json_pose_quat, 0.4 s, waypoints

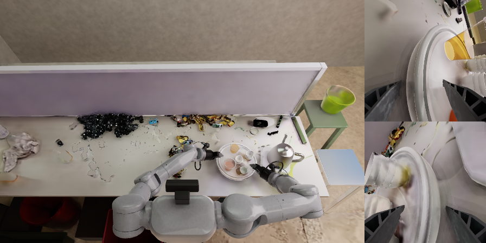R 372 -432 46, 66 43 -62, -24 -66 -71, 58. L 446 -223 47, 22 -75 -63, -24 -66 71, 57. Camera -171 -14 1333, 57 2 -82, 1 -100 -2
{"right": {"position": [0.372, -0.432, 0.046], "rotation": [0.331, -0.865, 0.247, -0.285], "gripper": 0.058}, "left": {"position": [0.446, -0.223, 0.047], "rotation": [0.406, 0.899, -0.066, 0.151], "gripper": 0.057}}

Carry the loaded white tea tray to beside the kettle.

{"right": {"position": [0.351, -0.445, 0.072], "rotation": [0.328, -0.866, 0.249, -0.283]}, "left": {"position": [0.441, -0.202, 0.073], "rotation": [0.403, 0.900, -0.066, 0.151], "gripper": 0.058}}
